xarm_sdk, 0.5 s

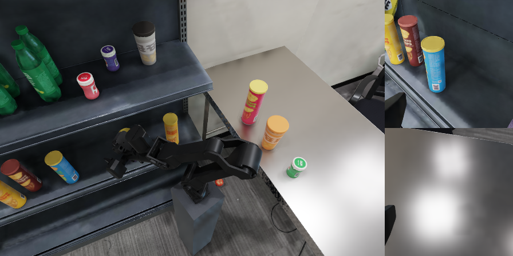R 354 -251 548, 74 0 -67, 0 -100 0, 86. L -163 521 389, -47 78 -42, 86 52 0, 85. Camera -209 10 1139, 35 46 -82, 80 -60 0
right.set_servo_cartesian([354.4, -250.6, 547.8, 180.0, -47.7, 0.0])
right.set_gripper_position(850)
left.set_servo_cartesian([-163.3, 521.0, 388.9, 179.5, -65.5, 121.6])
left.set_gripper_position(841)

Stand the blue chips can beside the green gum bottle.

right.set_servo_cartesian([354.4, -250.6, 547.9, 179.8, -47.8, 0.1])
left.set_servo_cartesian([-169.7, 519.2, 388.1, 179.3, -65.3, 122.8])
left.set_gripper_position(842)
